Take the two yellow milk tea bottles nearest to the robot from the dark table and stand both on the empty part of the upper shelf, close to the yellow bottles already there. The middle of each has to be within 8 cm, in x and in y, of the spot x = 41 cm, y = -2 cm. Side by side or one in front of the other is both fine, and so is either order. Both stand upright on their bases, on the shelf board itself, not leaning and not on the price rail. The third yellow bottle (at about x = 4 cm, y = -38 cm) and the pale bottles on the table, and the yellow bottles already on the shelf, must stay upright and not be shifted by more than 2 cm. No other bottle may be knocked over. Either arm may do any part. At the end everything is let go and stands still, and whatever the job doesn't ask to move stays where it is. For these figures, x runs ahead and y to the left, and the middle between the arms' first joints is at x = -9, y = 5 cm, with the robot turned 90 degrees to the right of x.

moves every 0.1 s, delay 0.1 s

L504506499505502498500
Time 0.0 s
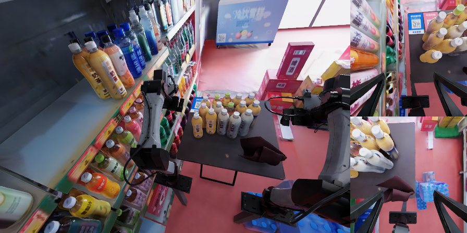C548 R608627338512590542596499473098 L481624378516586548595499469098

L508511497509504497500
L514517495516507494500
L520513497523509491500
L525511500527511489500
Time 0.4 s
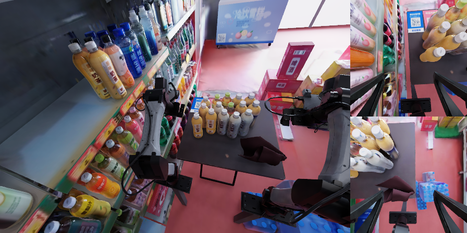C548 R608627338512590542596499473098 L482633374519582553594499467098

L527509504529512488500
L529507507530513487500
L529507508530514486500
L529505507530514485500
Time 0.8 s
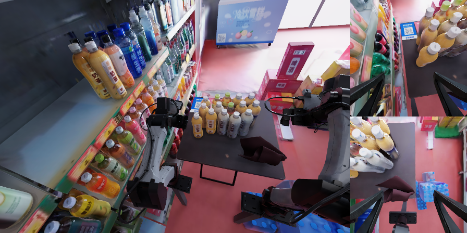C548 R608627338512590542596499473098 L487642371531569566591498459098

L530503506531514484500
L529498504530513484500
L526494504527512485500
L523489503523510486500
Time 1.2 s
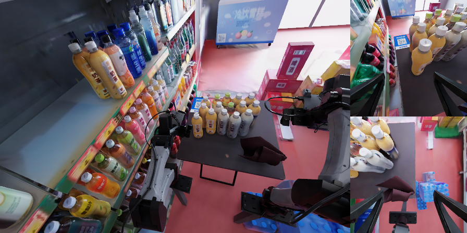C548 R608627338512590542596499473098 L493651369545547576586498449098

L517483504518508489500
L515483502516507490500
L514485501514507491500
L513491498512506492500
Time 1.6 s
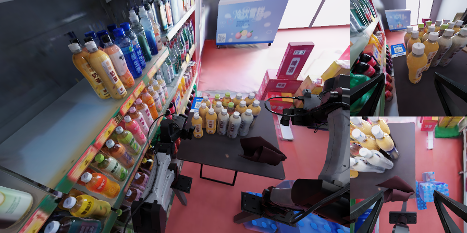C548 R608627338512590542596499473098 L497652370554531579583498444098

L512492497511506492500
L511491497511506493500
L511491497511506493500
L511492497510505493500
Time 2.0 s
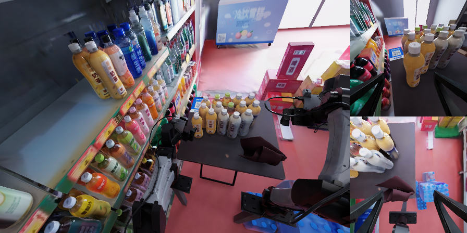C548 R608627338512590542596499473098 L499654369557524578581498442098

L509490498509505494500
L507487498507504495500
L505485499506503497500
L504488499504502497500
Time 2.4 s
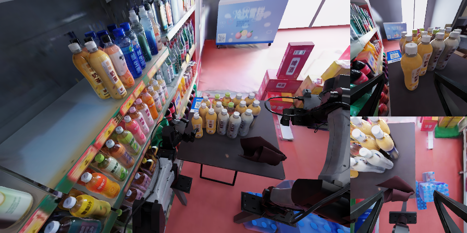C548 R608627338512590542596499473098 L500654369560518578579498439098

L503490499503502498500
L503491499503502498500
L503492498503502498500
L502493499502501499500
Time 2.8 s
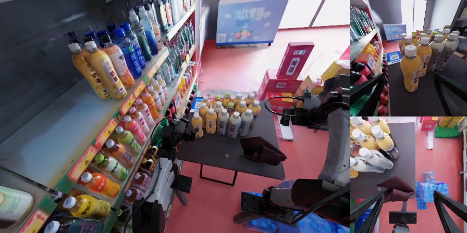C548 R608627338512590542596499473098 L501653369561516578579498439098

L501496499
hold
hold
L509508508502501499500
L516518517503500498500
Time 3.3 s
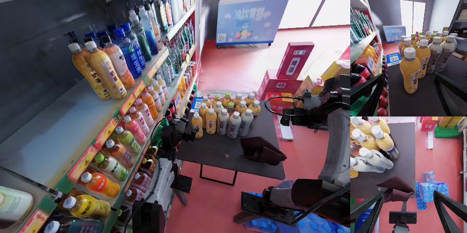C548 R608627338512590542596499473098 L501651369562514577578499438098

L513519517
L510520522503496497500
L509506524510495496500
L512502525512496495500
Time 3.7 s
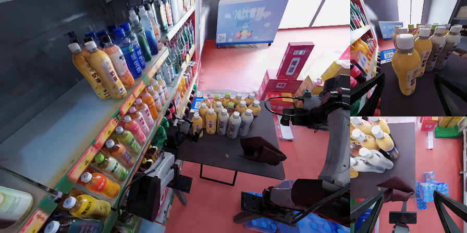C548 R608627338512590542596499473098 L507661373564517575576496435098

L509505521510496496500
L505493518512495495500
L503483515515495494500
L503487513512496495500
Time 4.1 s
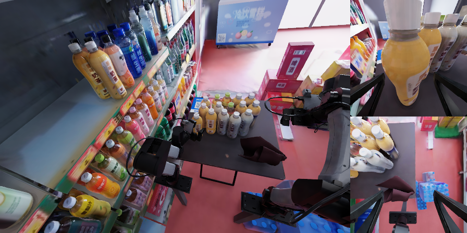C548 R608627338512590542596499473098 L512668379564516575576495435098

L501493511508496497500
L501494509507497497500
L501494509506497498500
L502498509504497498500
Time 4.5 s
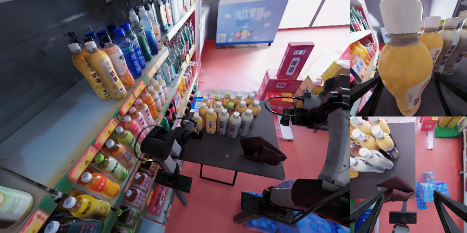C548 R608627338512590542596499473098 L514668381564510576577497436098

L502498510504497498500
L501499509503497498500
L499499507503497499500
L497497505502497499500
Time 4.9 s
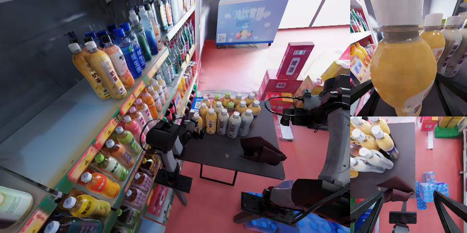C548 R608627338512590542596499473098 L515669382565507576576497436098

L497497504502497500500
L497500504
L497501504
L498501503
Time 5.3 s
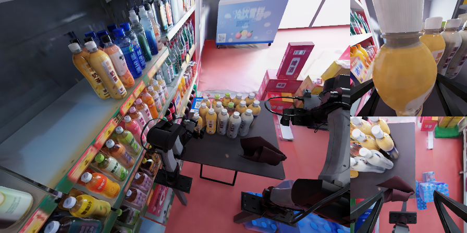C548 R608627338512590542596499473098 L515668383564505577577498436098

L498502502
L499502501
L500502500
L500502500
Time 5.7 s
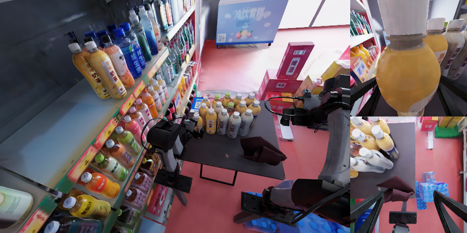C548 R608627338512590542596499473098 L515668383563505578578498438098

L500502500
hold
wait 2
L500501500500500500460
L500501500499500500460
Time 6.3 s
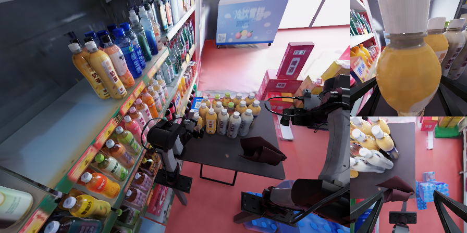C548 R608627338512590542596499473098 L515668383562505578578498438080

L500501500500500500460
L500500500500500500460
L499500500500500500460
L500500500500500500460
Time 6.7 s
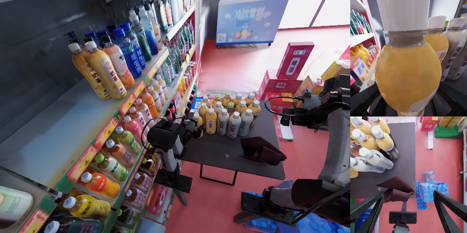C548 R608627338512590542596499473098 L515668383562505578578498438064

hold
L500495500502500499490
L500489501504500498490
L500477502509500496490
L500465502514500494490
L495445497515498494490
L490424493516497493490
L490426493516497493490
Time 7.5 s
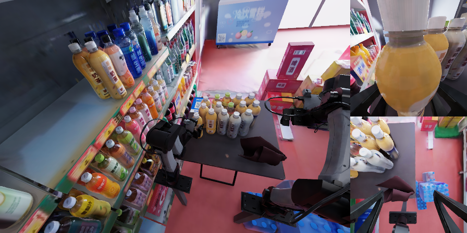C548 R608627338512590542596499473098 L514666383562505578578498438064

L486420491515496494490
L481430493507494496490
L475423492504492498490
L480431495507493497490
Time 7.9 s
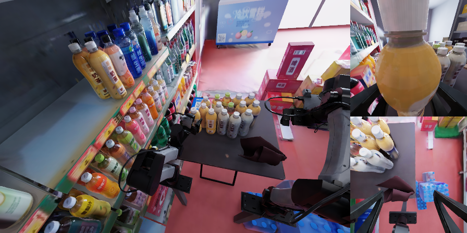C548 R608627338512590542596499473098 L510647379560496580580500440064

L480430496506492497490
L478434495504491498490
L472423493504490498490
L476425491509492496490
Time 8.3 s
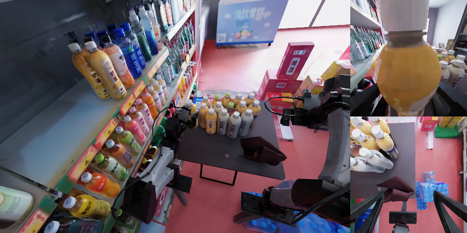C548 R608627338512590542596499473098 L505633379553500585585500447064

L475412488513491495490
L475411487513491495490
L479427489511492496490
L475415487514491495490
